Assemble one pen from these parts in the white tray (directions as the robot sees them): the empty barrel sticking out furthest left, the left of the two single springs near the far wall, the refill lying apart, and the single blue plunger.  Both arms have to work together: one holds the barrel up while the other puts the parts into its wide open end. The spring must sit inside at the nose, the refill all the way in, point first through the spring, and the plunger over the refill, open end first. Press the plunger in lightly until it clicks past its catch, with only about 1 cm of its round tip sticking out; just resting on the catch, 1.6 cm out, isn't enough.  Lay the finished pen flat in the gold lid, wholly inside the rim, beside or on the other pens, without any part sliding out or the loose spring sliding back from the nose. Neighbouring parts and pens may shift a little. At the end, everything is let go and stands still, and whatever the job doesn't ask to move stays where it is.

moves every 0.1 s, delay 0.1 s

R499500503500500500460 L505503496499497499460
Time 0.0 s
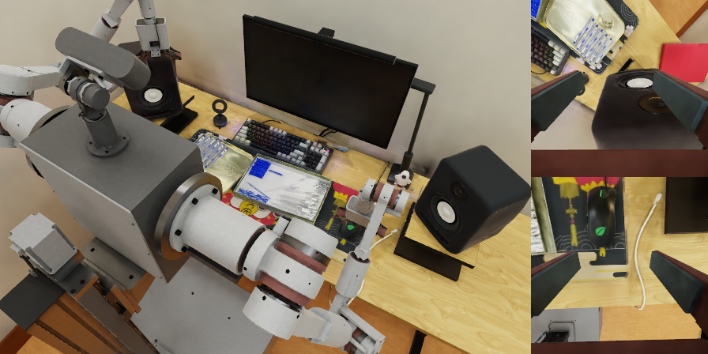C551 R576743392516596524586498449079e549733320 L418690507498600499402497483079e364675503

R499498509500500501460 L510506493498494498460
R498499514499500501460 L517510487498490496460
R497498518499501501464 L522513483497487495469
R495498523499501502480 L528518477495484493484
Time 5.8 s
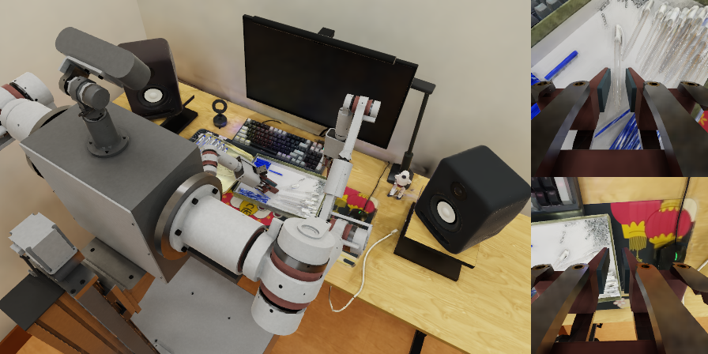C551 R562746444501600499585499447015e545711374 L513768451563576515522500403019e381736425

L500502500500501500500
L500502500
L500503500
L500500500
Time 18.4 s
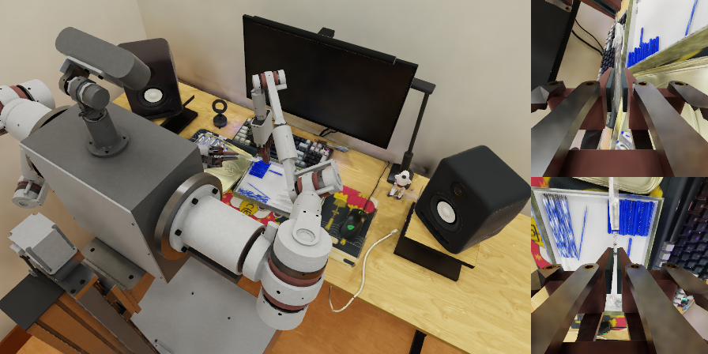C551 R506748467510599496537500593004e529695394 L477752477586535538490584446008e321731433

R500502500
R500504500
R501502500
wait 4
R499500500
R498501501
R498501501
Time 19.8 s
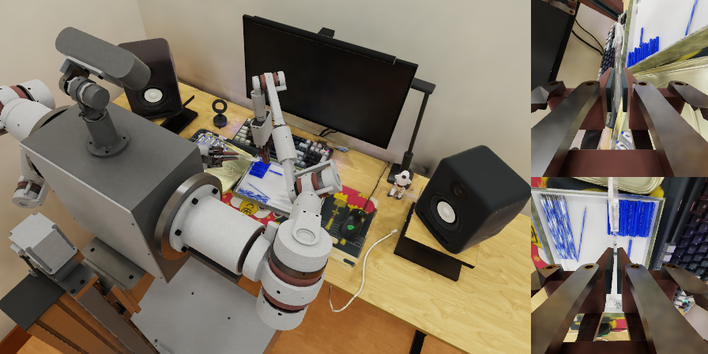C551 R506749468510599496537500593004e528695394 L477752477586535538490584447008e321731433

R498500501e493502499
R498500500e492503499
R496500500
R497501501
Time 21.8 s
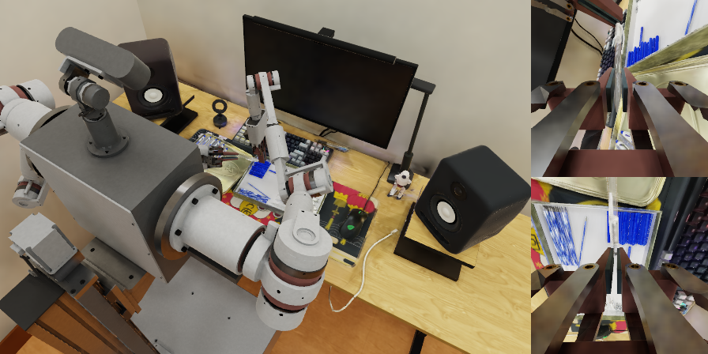C551 R502750469510599496537500593004e522695394 L477753477586535538490584446008e321731433

hold
R500500500500500500511
R500500500500500500511
R500500500500500500508
hold
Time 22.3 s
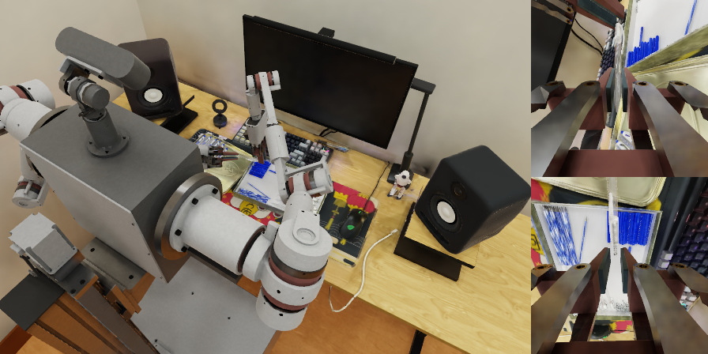C551 R502750469510599496537500593013e522695394 L477753477586535538490584446008e321730433

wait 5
R501497500
R502495499
R502494494500501500500 L494498504498500498494
R501494490501503501500 L488496509496500496494
R498499484501507502500 L483493516491498492494
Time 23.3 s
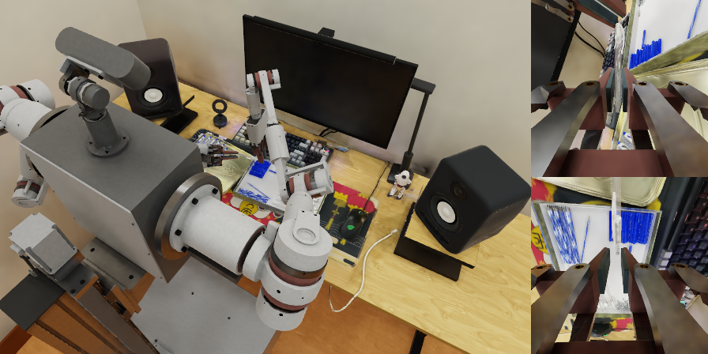C551 R502747467510599497538499592013e523698393 L475751478587533536492583445008e319730433

R494505478501509502500 L480491518487496489494
R492508475501509503500 L487489515484496488494
R493509475502510503500 L496488511482496486494e498501487
R494512477502511503500 L501487509482495485494
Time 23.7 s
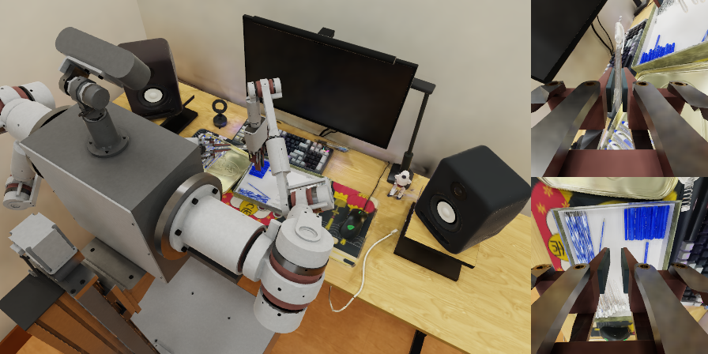C551 R499749458505600498551499586013e523706386 L471745484591523534510567427008e314728428

R493515480501511503500 L502488508481495485494
R495519488501510503500 L503487508481496485494
R496523496501509503500e504512487 L502487509481496485494
R499523498501506501500e507508491 L502486508481495484494
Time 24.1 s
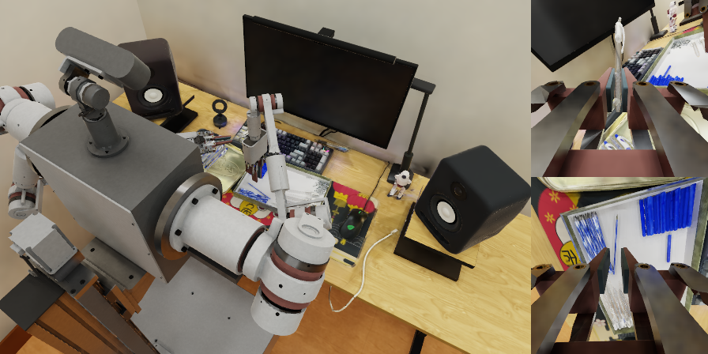C551 R497757452500600499564500577013e523713379 L472740487593512535528539412008e318731421

R501521499 L502487508481495485494
R500516499 L502490506485496488494
R500511499 L501492504490498491494
R500506500 L501497502494499496494
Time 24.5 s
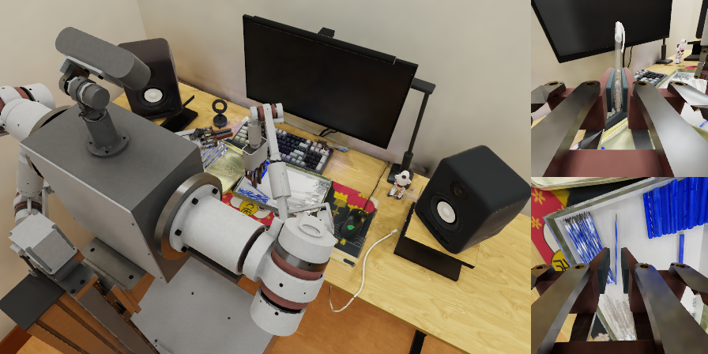C551 R497763452501600500565500576013e524715377 L473735490592503538537513408008e322733415

R500502500e505499501
Re506499501
hold
hold
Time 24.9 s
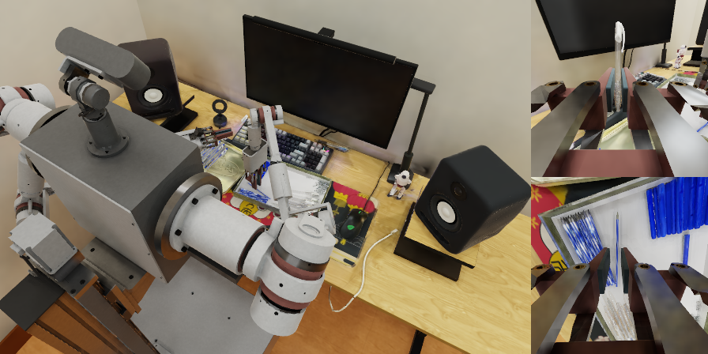C551 R497764452501600499565500576013e525716376 L472735490592504538538511408008e322733414

hold
R501506500500501501500
R502511500
R502512499
R502511499500501500500
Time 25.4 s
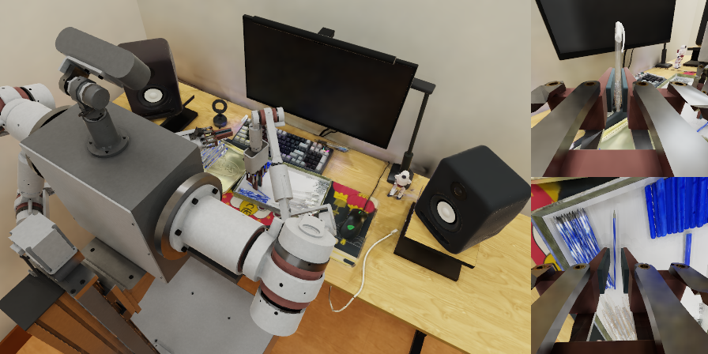C551 R498767452500600500566500575013e526716375 L472735490592504538538511408008e322733414

R501508499
R500506499e508498501
R500504500e508497502
R502502500
